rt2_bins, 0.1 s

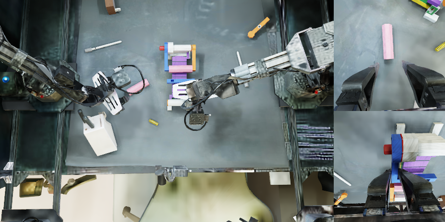R -30 -62 70, 25 0 -97, 0 100 0, 12. L -37 192 53, 25 -44 -86, -87 -50 1, 47. Camera -291 28 1039, 18 1 -98, -1 -100 -1

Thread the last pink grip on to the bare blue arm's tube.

0 128 128 128 128 128 128 255 129 126 124 128 128 128 65
